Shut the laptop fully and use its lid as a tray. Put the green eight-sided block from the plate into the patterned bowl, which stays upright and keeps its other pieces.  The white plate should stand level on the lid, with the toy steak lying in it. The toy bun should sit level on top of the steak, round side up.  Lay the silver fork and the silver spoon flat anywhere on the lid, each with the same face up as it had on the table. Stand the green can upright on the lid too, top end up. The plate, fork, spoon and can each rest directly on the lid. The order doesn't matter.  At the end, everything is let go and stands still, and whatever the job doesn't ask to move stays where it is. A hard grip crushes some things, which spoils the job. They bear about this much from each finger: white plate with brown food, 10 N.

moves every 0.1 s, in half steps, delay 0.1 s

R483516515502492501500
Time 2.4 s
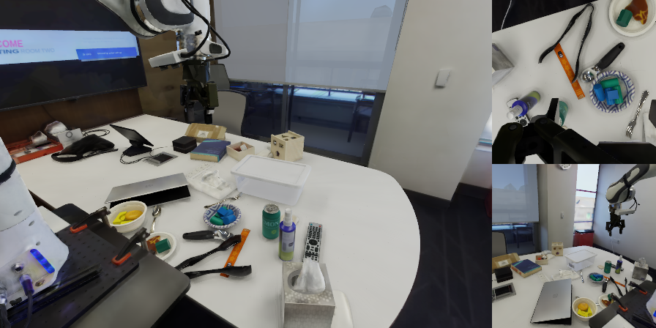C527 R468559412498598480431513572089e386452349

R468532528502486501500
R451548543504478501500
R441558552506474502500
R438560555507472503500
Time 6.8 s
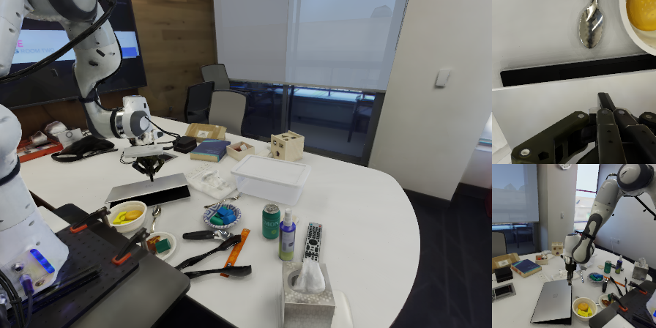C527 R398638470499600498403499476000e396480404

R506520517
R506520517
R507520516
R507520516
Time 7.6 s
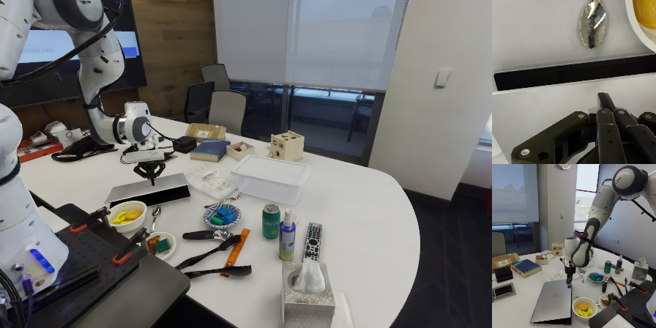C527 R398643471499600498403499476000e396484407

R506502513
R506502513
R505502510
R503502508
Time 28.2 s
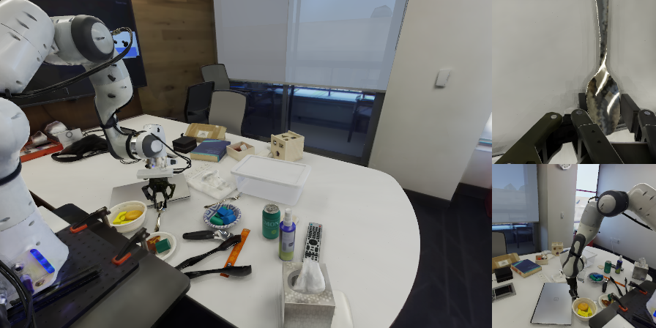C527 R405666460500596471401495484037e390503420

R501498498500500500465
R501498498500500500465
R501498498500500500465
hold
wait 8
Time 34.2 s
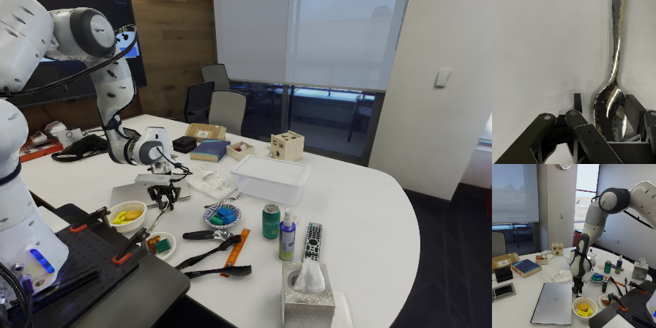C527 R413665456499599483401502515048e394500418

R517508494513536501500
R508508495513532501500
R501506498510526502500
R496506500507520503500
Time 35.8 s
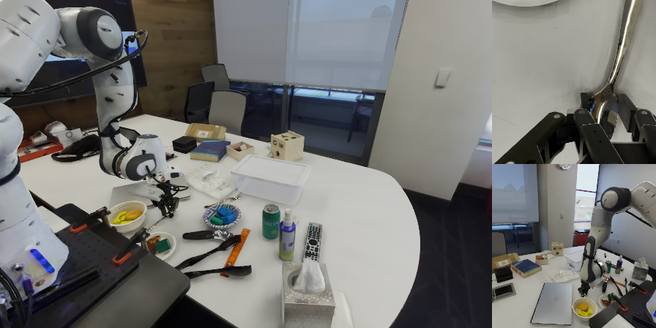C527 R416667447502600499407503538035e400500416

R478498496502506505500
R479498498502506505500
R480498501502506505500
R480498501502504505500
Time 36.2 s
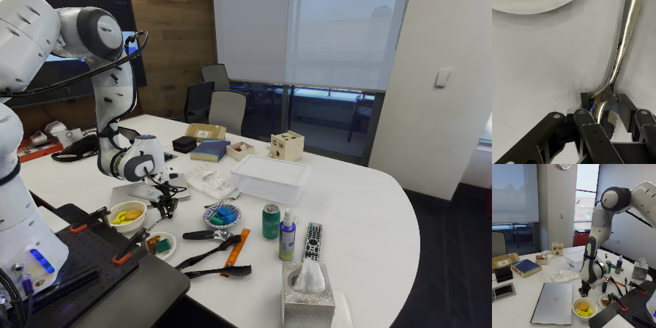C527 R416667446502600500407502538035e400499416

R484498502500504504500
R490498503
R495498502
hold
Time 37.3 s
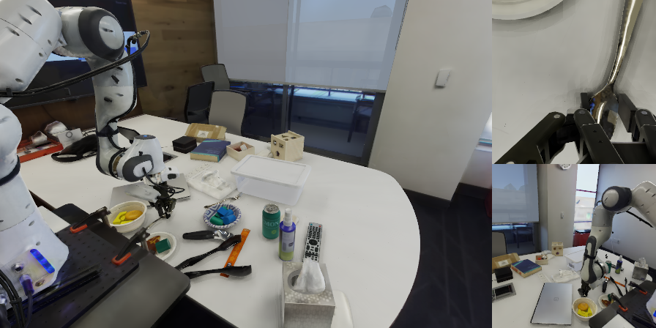C527 R414666446500600501408500540035e402499415

R560502532
R555504530
R546506524
R528508515498494499512
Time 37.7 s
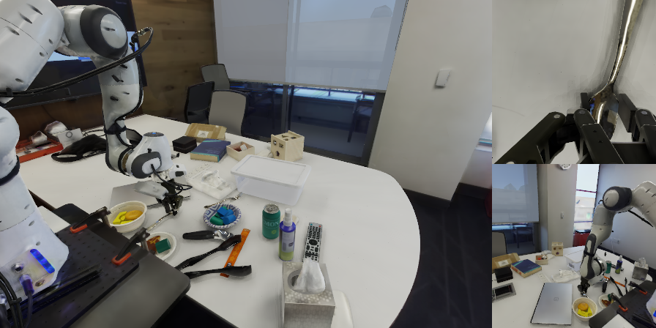C527 R420665450500600501409500542035e405499414

R517510511498494499512
R510512506498494499511
R509512505498494499500
R507512503498494499500
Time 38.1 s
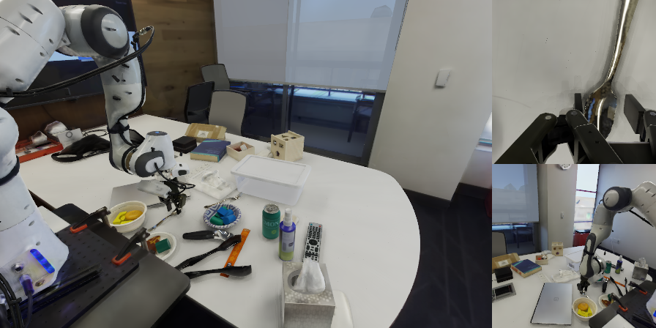C527 R422665451500600501409499542047e406499413

R507512503498494499500
R507512503498494499500
R507512503
R506510502
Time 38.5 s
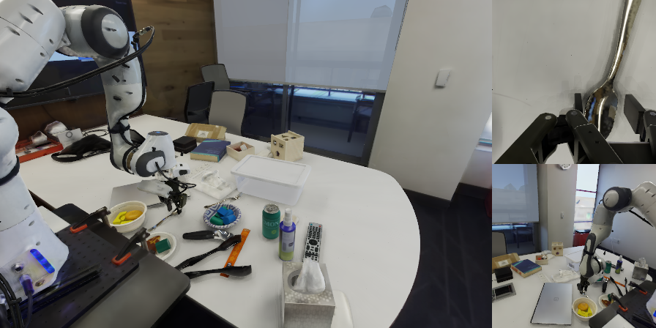C527 R423665451500600501409500540047e406499413

R502508501
R500504500
R488500491500508500500
R483498483500514500500
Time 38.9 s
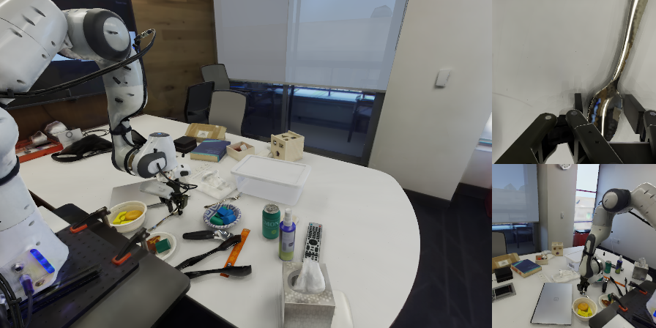C527 R424667451500600500408500540047e406500414

R479496481500516500500
R475494477500518500500
R475492477501518498500
R474492479503520499500
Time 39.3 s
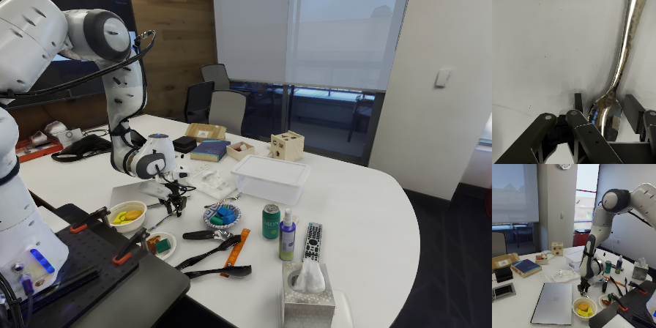C527 R422668449499600499410500543047e406501414

R476490480503520499500
R481488484505516498500
R478488481503516499500
R476488478503516499500
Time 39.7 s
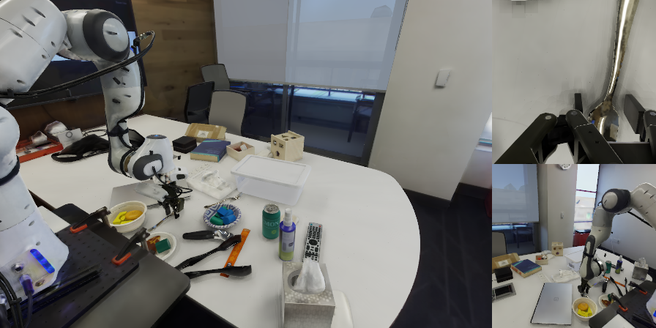C527 R421668448500600499412500548047e405501415

R478488481503514499500
R479488483503512499500
R481488484503510499500
R480488486503508499500
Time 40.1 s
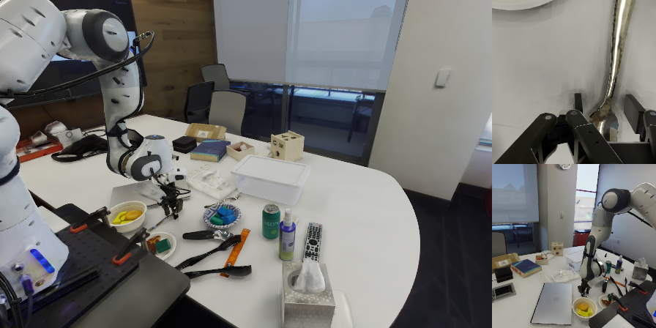C527 R420668447500600499414500550047e404501415

R482488486503508499500
R482488486503508499500
R485488490502506501500
R491488495
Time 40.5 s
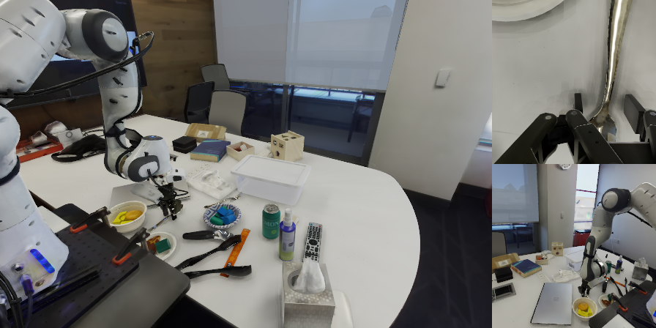C527 R418668446500600499415500552047e404500415

R499488502
R505490504
R505494504
R503498503
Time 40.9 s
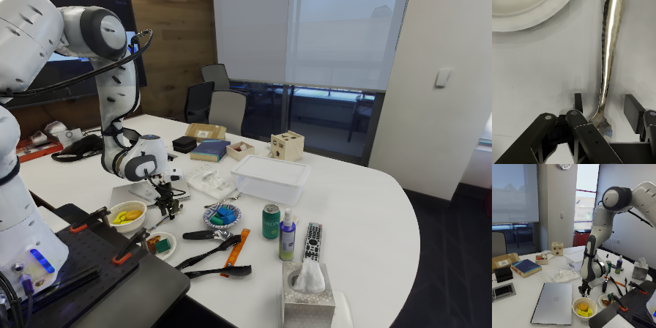C527 R417666445500600500415500553047e403499414

hold
R503504499
R503504499
R502504501
hold
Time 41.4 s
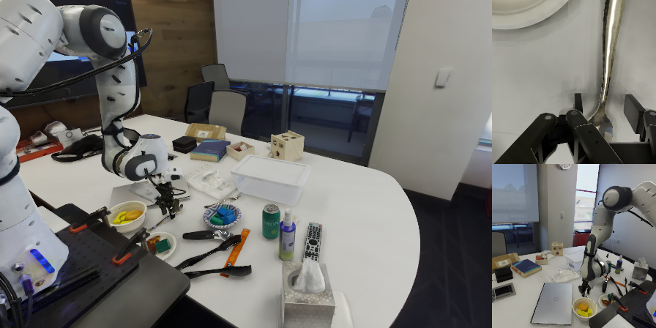C527 R418666445500600500416500554047e403499414

R497504501
R497504501
hold
hold
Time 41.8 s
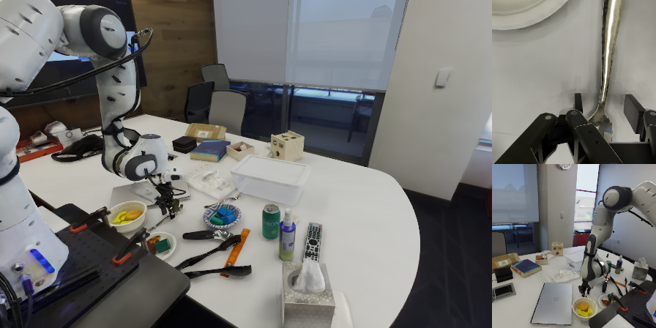C527 R418666445500600500416500554047e404499414

R502504501
R502504501
R502504501
hold
R500504500500502500483
R498504499500506500483
R498504499500508500486
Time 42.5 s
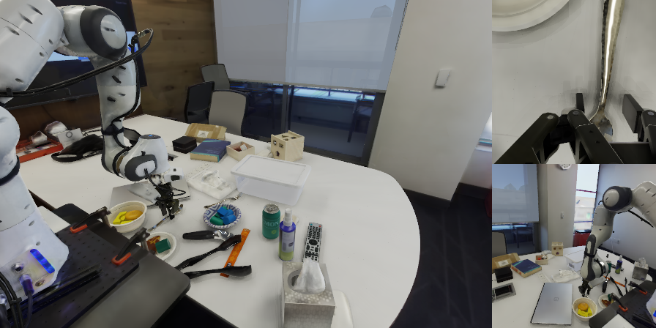C527 R418666445500600500416500554039e404499414

R497502501501510498500
R497502503501508498500
R497500503501508498500
R498500506501506498500
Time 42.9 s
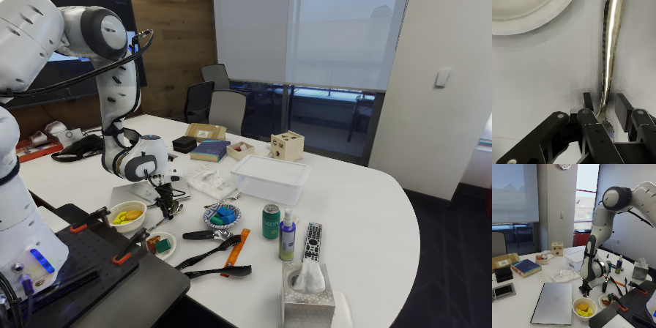C527 R417667444500600500416500555030e404499414

R498500506501506498500
R498500506
R499500504
hold
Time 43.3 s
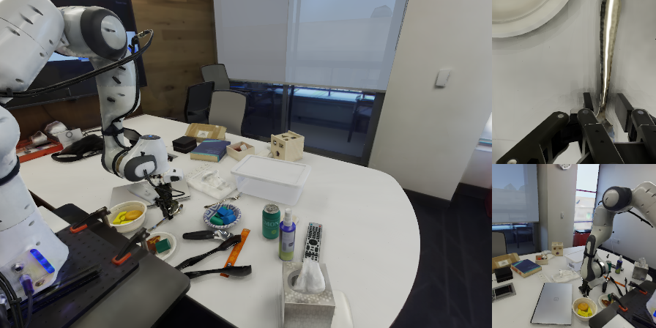C527 R417667445500600500418500557030e404499414

hold
hold
R504500500
R504500500
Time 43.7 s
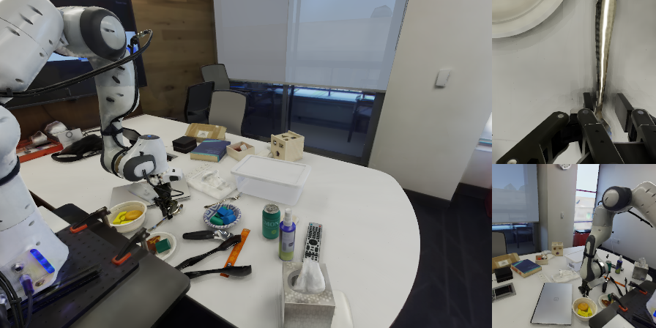C527 R417666445500600500418500557030e403499414

R504500500
R503500499
R503500499
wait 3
R500500500500500500470
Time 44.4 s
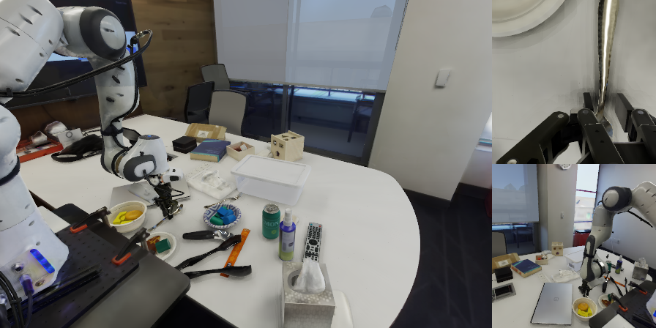C527 R417666445500600500418500557030e403499415

R500500500500500500470
R500500500500500500472
R500500500500500500483
R500500500500500500491
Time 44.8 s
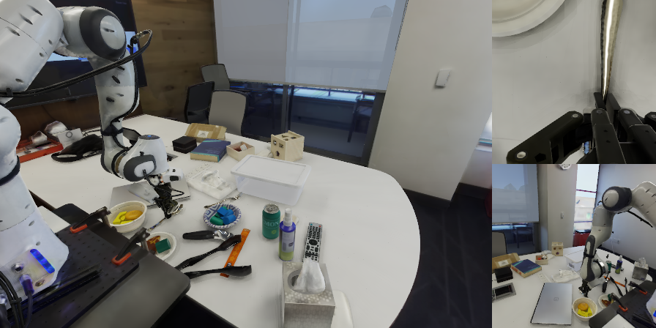C527 R417666445500600500418500557009e403499414

R500500500500500500492
R500500500500500500492
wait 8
R500474500
R500448500
R500402500
R496362494
R482334495
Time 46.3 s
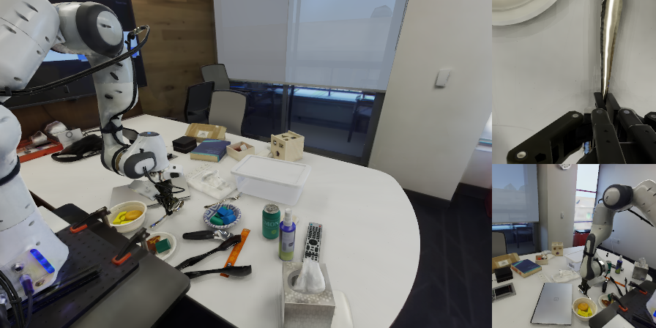C527 R419662447502600502418501557008e401495413

R469320497496502505492
R468360490496502505492
R445384509495508507492
R430404526495516507492
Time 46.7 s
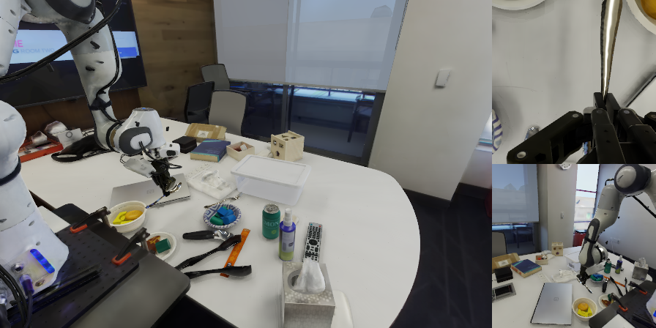C527 R417641452502600502418501557008e393479404

R423428543496522505492
R421446553496526505492
R426462557496528505492
R452476539494520504492
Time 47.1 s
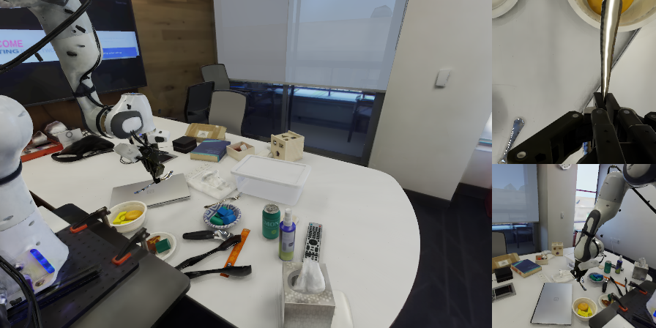C527 R406632460502600503424499565008e384473400

R458484542494520504492
R458492548494520504492
R450496558495522502492
R459500546495516502492
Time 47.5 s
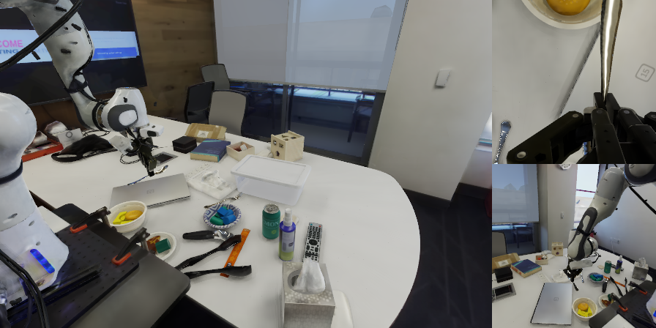C527 R399628468501600503431499573008e378473400

R455504549495518502492
R454506551492520503492
R448506561492522503492
R460506549493516502492
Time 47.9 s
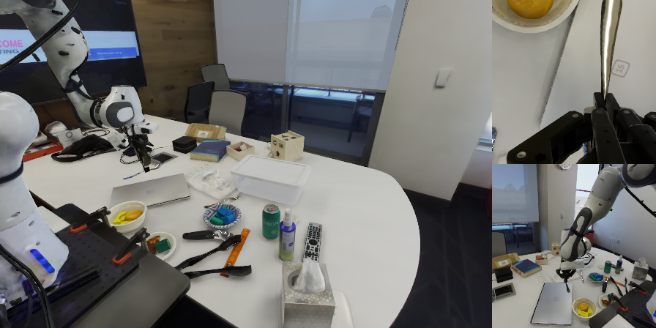C527 R391628477501600503438498579008e373476403

R458510552495516502492
R457514554495520502492
R450516562493524502492
R462514548493518502492
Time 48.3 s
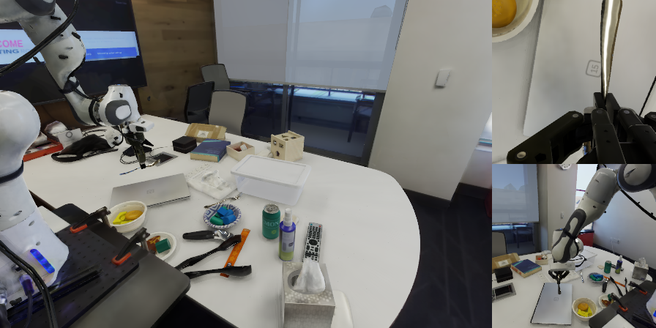C527 R383629486501600503445498584008e369480406

R462524549493520502492
R461534551495524502492
R463536552495526502492
R462550554493520502492
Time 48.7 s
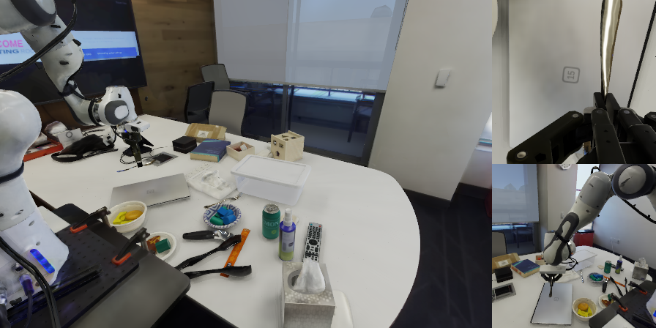C527 R376632494501600503455498589008e365486410

R463562552493516502492
R469576548493510502492
R473586541493506502492
R480590531495504502492
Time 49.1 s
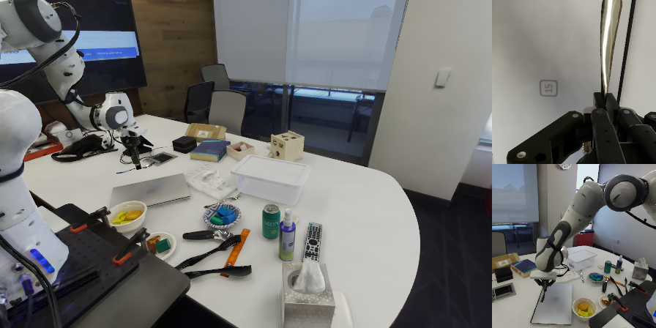C527 R370640501502600503461498592008e361495415

R483584521494504504492
R487570516494504504492
R492558514496502505492
R496546511498502506492
